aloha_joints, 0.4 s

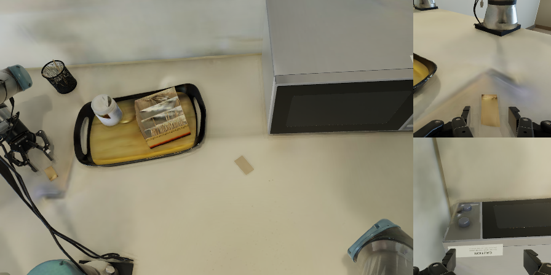R joints 44 -127 111 -94 -70 -40, 368 -459 430, 47 0 -88, 3 100 1, 87. L joints 118 -48 84 -73 -104 -10, 366 674 27, -57 -58 -58, -71 70 0, 54. Camera 7 0 876, 47 13 -87, 6 -99 -11
[2.064, -0.835, 1.469, -1.273, -1.814, -0.169, 0.62, 0.768, -2.225, 1.930, -1.638, -1.227, -0.707, 1.00]

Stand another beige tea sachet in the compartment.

[2.067, -0.826, 1.463, -1.263, -1.815, -0.170, 0.61, 0.768, -2.225, 1.930, -1.638, -1.227, -0.707, 1.00]
